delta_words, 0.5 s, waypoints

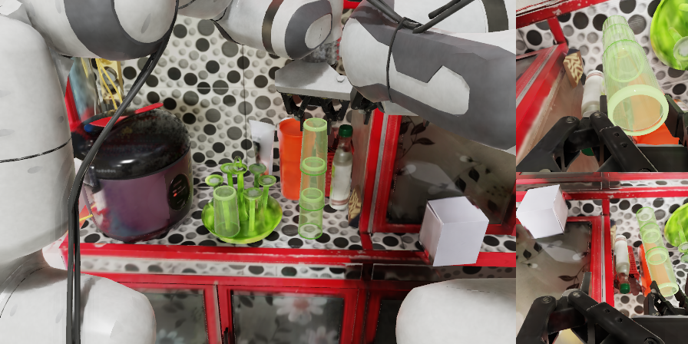R 207 331 653, 2 87 49, -100 -2 7, 87. L 113 455 874, 6 98 19, -95 0 31, 53. Camera 738, -1 54 84, 100 2 0

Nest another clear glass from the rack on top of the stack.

R open 1 L down 12 tipaway 0 close 40
